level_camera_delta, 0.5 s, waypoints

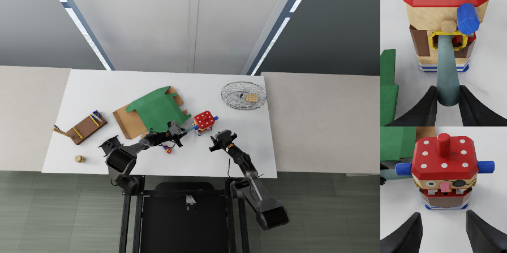R 172 935 263, -39 65 65, 87 2 50, 45. L -8 1017 309, 73 57 37, 45 0 -89, 24. Camera 1108, 3 95 32, 100 -3 0

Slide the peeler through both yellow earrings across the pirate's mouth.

R500500500500500500499 L533502518499498500476
